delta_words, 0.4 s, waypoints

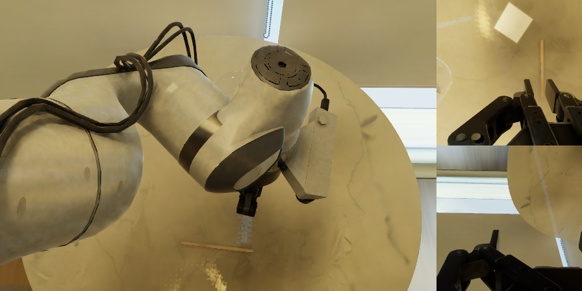R 361 582 343, -1 89 45, -100 -1 -1, 87. L 49 797 370, -6 100 0, -22 -1 -98, 21. Camera 958, 0 86 51, 100 0 0

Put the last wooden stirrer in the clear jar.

R open 1 L right 3 down 58 near 25 tipaway 3 ccw 4 tipleft 12 open 1
